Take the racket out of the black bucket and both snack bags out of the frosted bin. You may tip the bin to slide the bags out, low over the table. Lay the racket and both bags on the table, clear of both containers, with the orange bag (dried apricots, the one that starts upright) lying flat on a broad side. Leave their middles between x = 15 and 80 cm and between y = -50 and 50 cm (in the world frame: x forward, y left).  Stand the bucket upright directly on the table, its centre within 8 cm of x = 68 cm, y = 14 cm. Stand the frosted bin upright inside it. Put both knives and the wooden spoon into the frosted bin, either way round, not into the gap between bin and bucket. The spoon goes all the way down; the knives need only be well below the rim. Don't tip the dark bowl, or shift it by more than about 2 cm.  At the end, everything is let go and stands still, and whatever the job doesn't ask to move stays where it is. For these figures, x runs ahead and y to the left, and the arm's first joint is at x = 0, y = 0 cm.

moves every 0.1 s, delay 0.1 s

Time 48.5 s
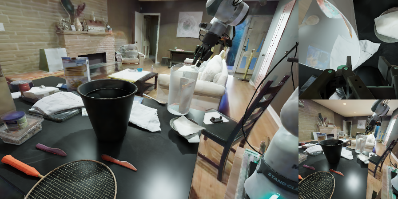C524 R569539462466594504520512403048e607456342

R494499510
R496499509
R498500507
R501501504
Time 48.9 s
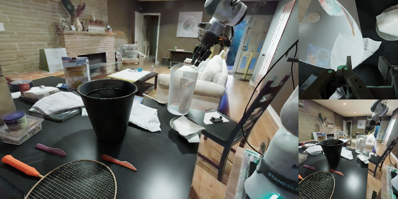C524 R567539464464593503521511403048e606456344

R502500502
hold
R501499498
R500499498
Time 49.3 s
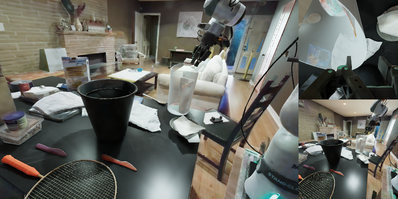C524 R568539465464593503521511403048e605456345

R499499497
R499499497
R499499497
R499499497
R499499497
R499499497
R494514493500504500500
R488528489500507500500
R485544491500508500500
R483553493501507500500
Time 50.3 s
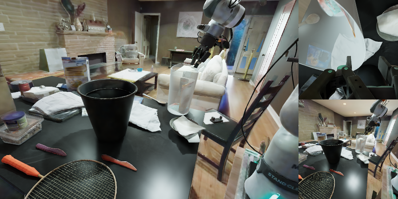C524 R566544464464593503518511402048e605456345

R486553498501505500500
R489551502501504499500
R493536506501503499500
R496522507
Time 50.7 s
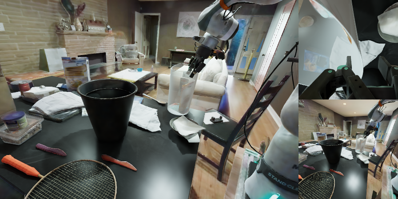C524 R562558462464593504514510402048e604457347

R498511507
R498505507
R498503506
R499503506
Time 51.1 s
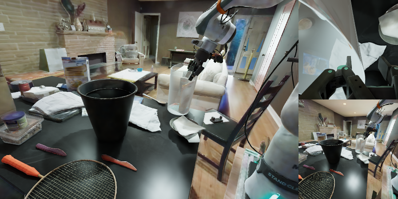C524 R562560462464593504514510401048e602457348

R499504504
R499504503
R499504501
R499503501
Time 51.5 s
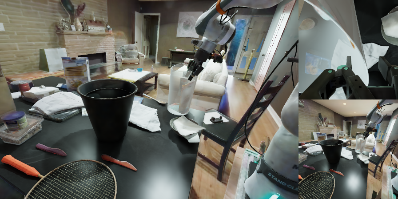C524 R562560463465593506514511402048e602457348

hold
hold
hold
hold
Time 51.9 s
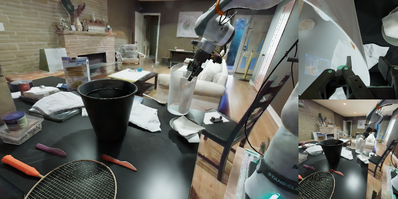C524 R561561463465593506514511402048e602457349

hold
R501499500500500500460
R501499500500500500460
R501499500500500500460
R501499500500500500466
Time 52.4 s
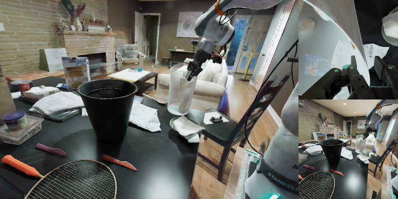C524 R561561463465593506514511402025e602457349

R501499500500500500475
R501499500500500500485
R501499499500500500494
R500499498500500500494
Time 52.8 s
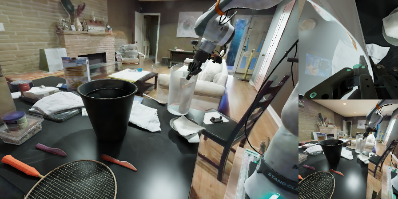C524 R562561464465593506514512402006e602457349

R500499498500500500494
hold
hold
hold
hold
hold
R501499498
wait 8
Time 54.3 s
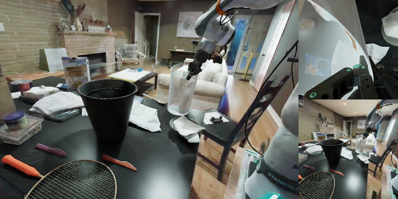C524 R562561463465593506514512402006e602457348

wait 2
R502482499500500501494
R504464497501500502494
R505440496501502504494
R506419498501504505494
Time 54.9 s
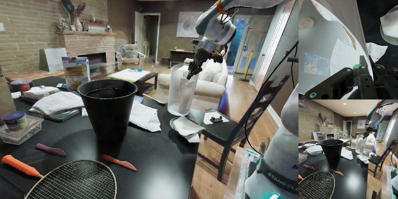C524 R562557461464593505514511402007e604456346

R502409507494512509494
R497407516487520512494
R492418526479526514494
R486431534475530515494
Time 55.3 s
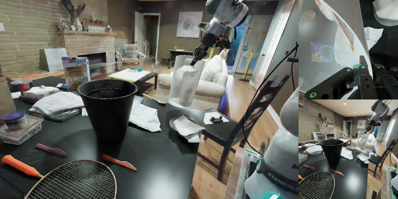C524 R563532460454589502498501400006e608456342

R482445540472531516494
R480456544472531517494
R482468544472530519494
R484476542473529521494
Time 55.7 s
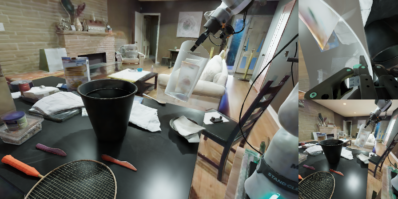C524 R560517466438579496470471409006e606457348

R488487537475529525494
R491493531476529528494
R494503525478528530494
R497510520480528532494
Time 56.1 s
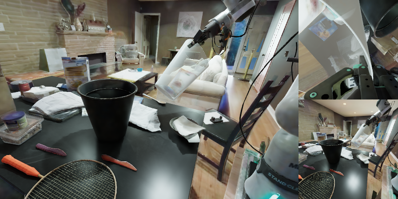C524 R558516474420560500458443430006e604459355

R499516517482529534494
R500520516483530534494
R502528514484531535494
R504534512486531536494
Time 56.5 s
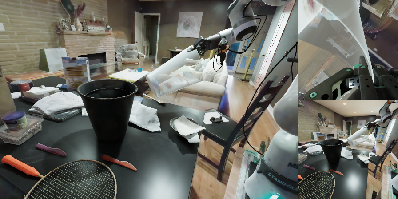C524 R558524478407533516463419454006e605459356

R506545508490531537494
R508555507493531537494
R510564507495531535494
R511567507497529534494
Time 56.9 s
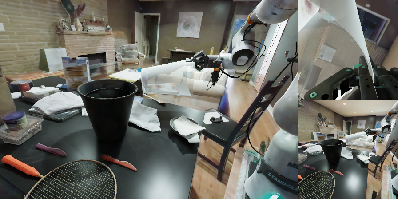C524 R559542478410504543483406472006e604461360

R512555508500523529494
R513541510502518523494
R514522512503512517494
R514506513504507513494
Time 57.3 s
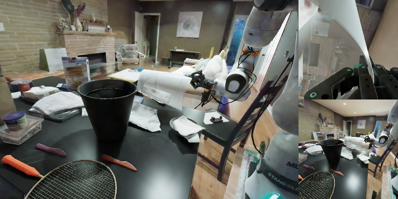C524 R561561476422487561499403477006e600467372

R514496511505504511494
R514492510506503510494
R514492509506502510494
R514495508505502510494
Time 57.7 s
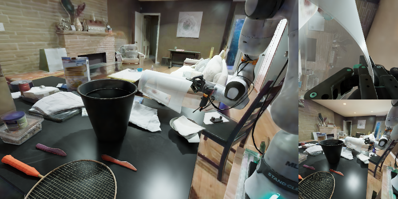C524 R564563476424481563504403476006e599471377

R513497508505501509494
R512497509505501509494
R512495509505501509494
R511493509505501509494
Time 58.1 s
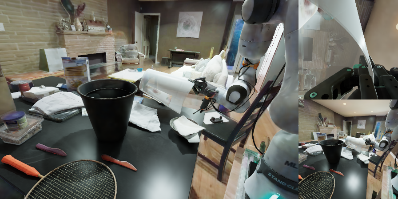C524 R567565475425478563508404475006e599474381

R511492510505501509494
R511492510505501509494
R511492509505501509494
R512492509505501509494
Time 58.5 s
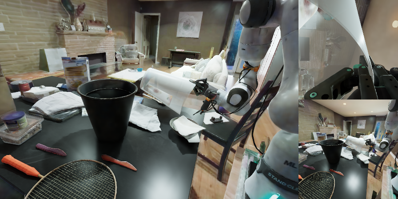C524 R569566475426474562511404473006e600476383

R512492508505501509494
R512492509505501509494
R512492508505501509494
R512493508505501509494
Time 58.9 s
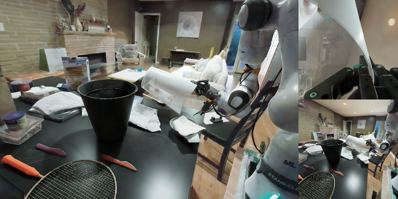C524 R571566474428471562514405472006e601478385

R510492509504501508494
R508492509504501507494
R506491510504501506494
R505489510504500506494
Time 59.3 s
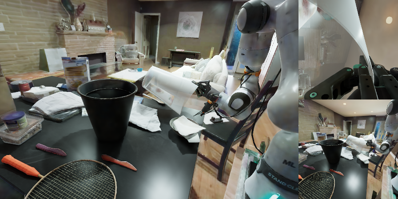C524 R573567474428469562516406472006e601480387

R504489510504500506494
R505489509504500506494
R504492508503500505494
R503496506501500504494
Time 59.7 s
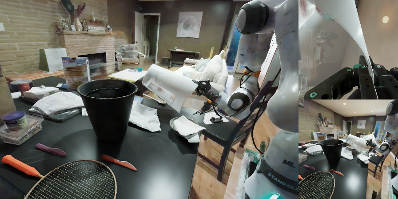C524 R573564475430464561519407468007e602481388

R502499503
hold
hold
hold
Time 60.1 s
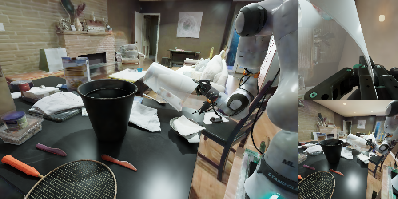C524 R574564476430463561521408468007e602482389

hold
hold
hold
hold
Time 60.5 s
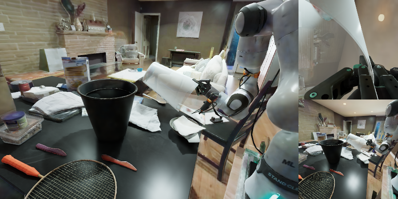C524 R574564476430462561522408468007e602482389

hold
hold
hold
R496484501498499497494
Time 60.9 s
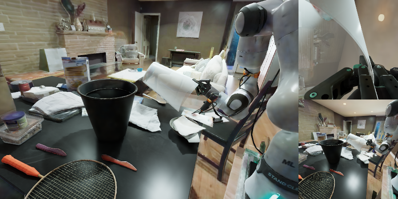C524 R574564476430462561522408468007e602481388

R492468503497497494494
R486446499495490489494
R482428493493484485494
R484420479493475480494
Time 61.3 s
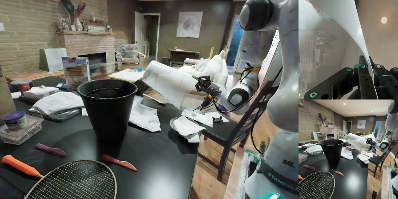C524 R571555478424469557518405473007e603474380

R489418469494469477494
R503436456498464477494
R515456448501461478494
R522477442502460480494
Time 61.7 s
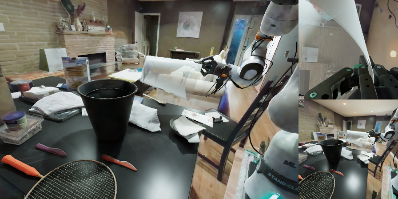C524 R570531466404488527506403478007e608462363

R525490439503458481494
R512498431502460483494
R499500424501461483494
R479504421499469486494
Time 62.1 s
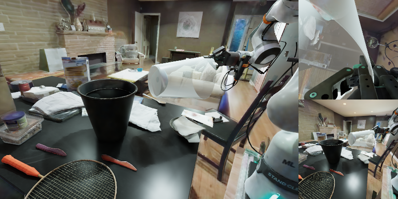C524 R574526444401505487499403476007e611460357

R464504418499476488494
R450503418499485491494
R442504416498491493494
R439505415497496493494
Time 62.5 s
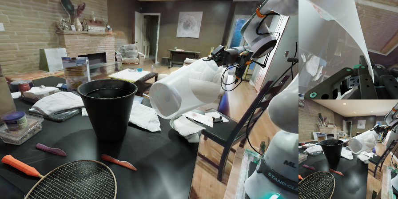C524 R562527423407514465494403476007e611457347

R439506413497498494494
R440507413497499494494
R440507415497499494494
R438511421495501495494
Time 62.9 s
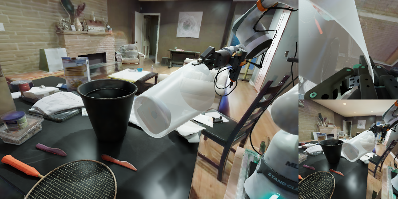C524 R543530399411519459489403479007e614455327

R435514427492502496494
R435528443486504497494
R435541457480504497494
R444550479476505498494
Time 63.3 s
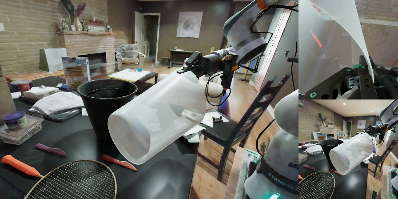C524 R523535379411518457486402489007e616456317

R451556497473505498494
R456560512472505499494
R458563520472505499494
R461565525473503498494
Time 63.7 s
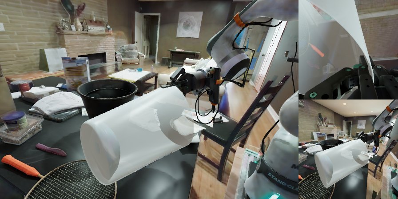C524 R511549376409508459484403516007e607455331

R463566526473501499494
R471563527475499498494
R479560528475498497494
R486546523481498498494
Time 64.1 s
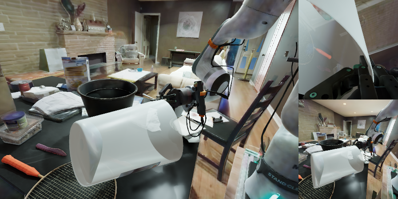C524 R503566381408501460482410539007e593460354

R491531519485498500494
R496517515490499501494
R499508512492499502494
R502504511493499502494
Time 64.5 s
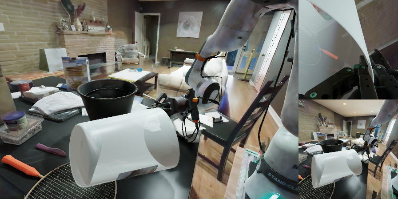C524 R501574385409498459481414547007e585467366

R504503509493499502494
R505504508493499502494
R506506507493498502494
R506506506493498502494
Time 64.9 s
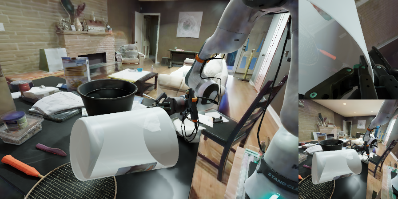C524 R502573387409495460483415550007e584468368

R507507505494497502494
R507508505494497502494
R508509505494497502494
R508508504494497502493
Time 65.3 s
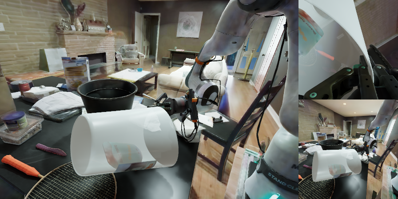C524 R502574389409491460485417553007e584470371

R509508504494496502493
R509508504494496502493
R509509504494496502493
R508509502495496501493
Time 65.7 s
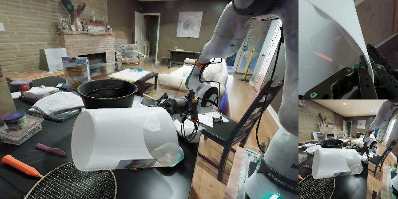C524 R503574390409487460487418556007e583472374

R507510500496496500493
R506509499497497499493
R506508498498497499493
R506507498498497499493
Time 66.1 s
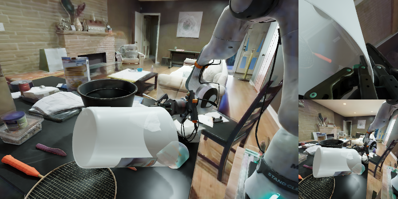C524 R504574391409487460487419557007e583474376

R505506499498497500493
R503505499
R501504500
R500502499
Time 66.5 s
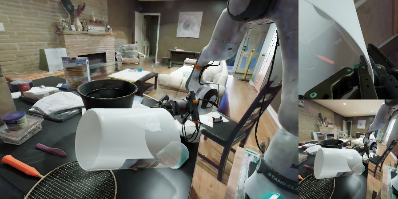C524 R505576391410486458485420558007e582475377

hold
hold
R499498499
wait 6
R496484495503500500493
R493469491505500500493
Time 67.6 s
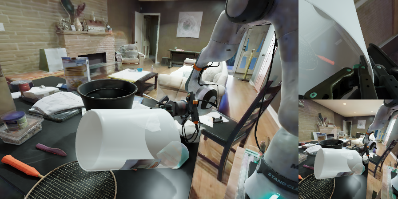C524 R505576390411486458485420558007e582474376

R491451481510500501493
R490438472514500502493
R491430461519499503493
R493427454524498504493
